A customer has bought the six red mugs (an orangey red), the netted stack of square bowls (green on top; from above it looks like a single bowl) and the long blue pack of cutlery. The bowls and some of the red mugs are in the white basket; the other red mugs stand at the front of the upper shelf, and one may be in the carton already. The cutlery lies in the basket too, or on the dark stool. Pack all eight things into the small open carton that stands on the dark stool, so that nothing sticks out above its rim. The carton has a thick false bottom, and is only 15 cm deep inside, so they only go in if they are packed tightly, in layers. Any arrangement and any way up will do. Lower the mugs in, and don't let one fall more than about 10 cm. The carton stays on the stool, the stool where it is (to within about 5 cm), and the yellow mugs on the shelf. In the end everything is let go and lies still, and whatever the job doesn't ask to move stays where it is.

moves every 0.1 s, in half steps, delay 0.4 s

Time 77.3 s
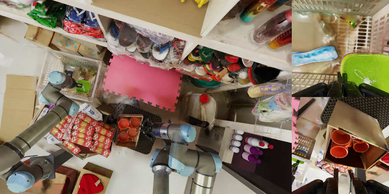C585 R506736228435576497518513403019 L387801297500600499598500482003

R601474519 L525352477
R580478515 L547364453
R541488508 L579408417501498498498
R519494503 L594438402502498496498
L607470386500498496498
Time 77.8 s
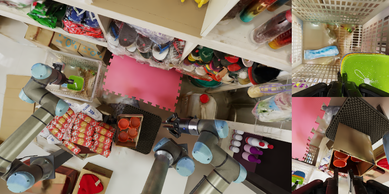C585 R537727234435576498518513403019 L387766298500600500598500482003

L606476384500498496498
L608480385
L606482384502496496498
L608482385
L606482384500496496498
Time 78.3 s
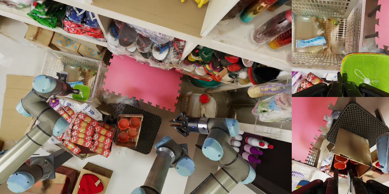C585 R545725236435576498518513403019 L405749278501600500598499483003

L608480385
L606482384500498496498
L606484384500498496498
L607484386501496494498
L605494386
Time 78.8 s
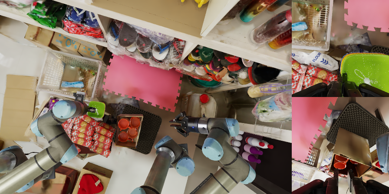C585 R545725236434575498518513403019 L429746253503600500599497485003

L609502386
L601516393501498498498
L595522401
L572522423
L558518440
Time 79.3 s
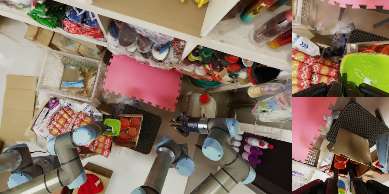C585 R545725236434576498518513403019 L453744227506600500599494487003

L530508468
L516502486
hold
hold
hold
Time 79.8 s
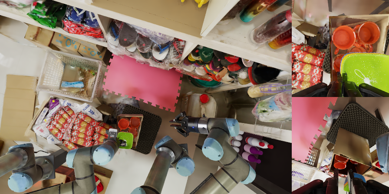C585 R545725236435576498518513403019 L470748208506600501599494488003

hold
L505518503
L509540505499498497498
L506560501
L500562496
L497558494
L498556495
L497536496
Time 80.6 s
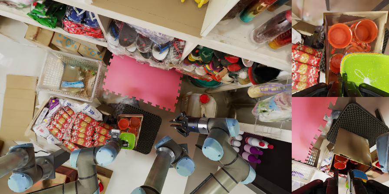C585 R545725236435576498518513403019 L472752208508600501599492488003

L499518497
hold
hold
hold
L498522499
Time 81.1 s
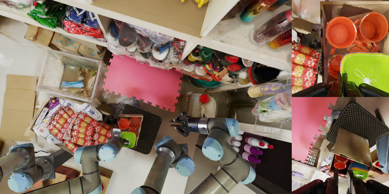C585 R545725236435576498518513403019 L472763207508600501599492489003

L497544501
L497562501
L500560500
L500550500
L502540501
L500522500
L500510500
